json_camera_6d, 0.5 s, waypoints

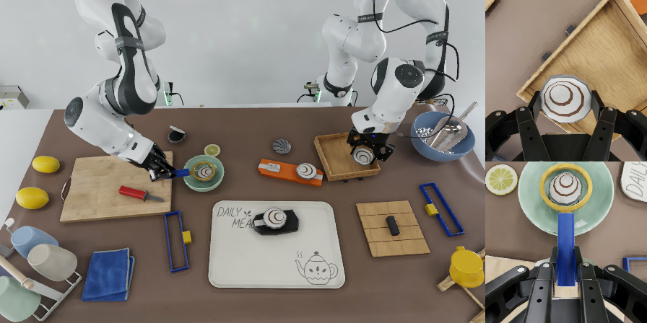R -222 33 964, 48 42 77, 24 78 -57, 20. L 403 -16 1041, -2 58 82, -81 -49 33, 68. Camera 891, 1 -58 -81
{"right": {"position": [-0.222, 0.033, 0.964], "rotation": [0.847, -0.457, -0.272, 0.238, 0.783, -0.575], "gripper": 0.020}, "left": {"position": [0.403, -0.016, 1.041], "rotation": [-0.587, 0.655, -0.475, -0.809, -0.488, 0.327], "gripper": 0.068}}

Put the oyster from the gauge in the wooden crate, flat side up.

{"right": {"position": [-0.222, 0.033, 0.964], "rotation": [0.847, -0.456, -0.272, 0.238, 0.783, -0.574], "gripper": 0.000}, "left": {"position": [0.404, -0.009, 1.043], "rotation": [-0.587, 0.657, -0.472, -0.809, -0.479, 0.340], "gripper": 0.027}}
